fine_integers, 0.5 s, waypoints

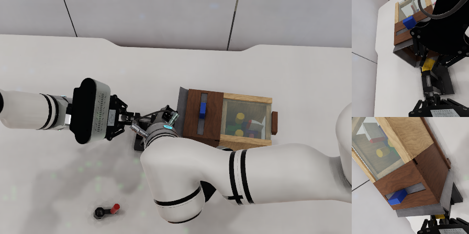R 421 103 115, 62 16 -77, -71 55 -45, 19. L 442 166 84, 37 -52 -77, -87 10 -48, 14. Camera 94 51 776, 46 2 -89, 4 -100 0
42097,10273,11486,-12231,21365,-2280,1933,44205,16576,8435,18083,-22979,10454,1392

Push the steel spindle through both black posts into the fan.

42029,10414,11500,-12164,21407,-2257,3433,44199,16693,8477,18072,-22987,10461,2050
